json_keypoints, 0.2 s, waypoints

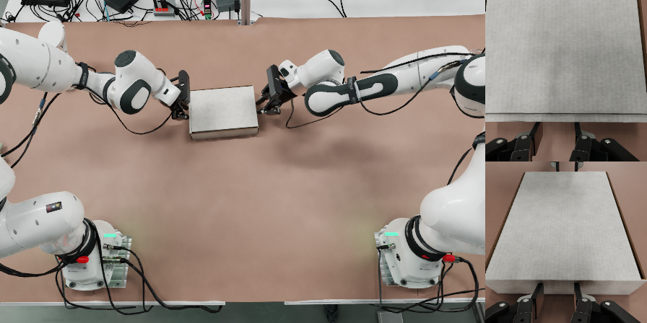R 502 -42 43, -7 69 -73, 99 10 0, 40. L 484 248 39, 2 -31 -95, -100 -9 1, 40. Camera -91 14 1037, 34 1 -94, 0 -100 -1
{"right": {"points": [510.5, -124.1, 130.1, 472.6, -44.9, 43.0, 532.3, -38.8, 43.2]}, "left": {"points": [481.9, 284.8, 152.8, 454.0, 245.0, 39.0, 514.2, 250.3, 38.4]}}

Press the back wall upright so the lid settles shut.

{"right": {"points": [509.6, -117.0, 133.4, 473.6, -35.3, 47.9, 533.3, -30.7, 48.0]}, "left": {"points": [480.5, 283.5, 154.8, 452.9, 243.8, 41.0, 512.3, 248.7, 40.5]}}
